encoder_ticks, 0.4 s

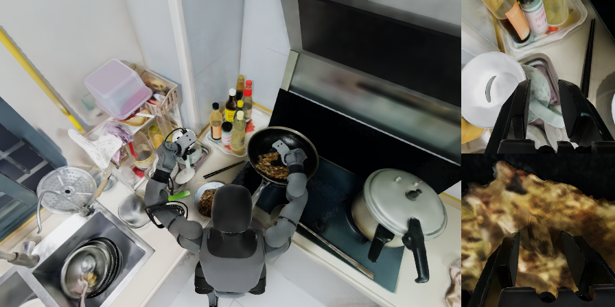R joints -102 -47 81 63 53 40 63, 419 -184 89, 36 36 -86, 65 -76 -5, 40. L joints -89 71 -39 16 -29 53 -61, 395 205 188, 60 -42 -68, -72 -64 -24, 27. Camera -176 17 999, 56 2 -83, 7 -100 3
888,1513,2969,2762,2648,2503,2766,40,1033,2859,1607,2231,1717,2656,1360,27

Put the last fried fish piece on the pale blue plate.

890,1517,2969,2765,2649,2499,2763,30,1033,2859,1607,2231,1717,2656,1360,28
